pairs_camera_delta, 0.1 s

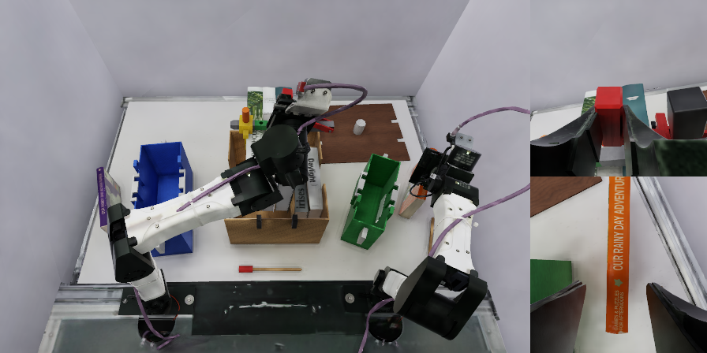R 465 5 902, 33 -26 91, 91 36 -22, 56. L 41 -157 657, 2 -91 41, 97 11 20, 20. Camera 944, 0 -51 -86

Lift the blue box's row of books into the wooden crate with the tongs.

R: grip=-1 | L: position x=-13 y=+5 z=-5 rotation rx=+0.5 ry=+1.5 rz=-1.5 grip=-20
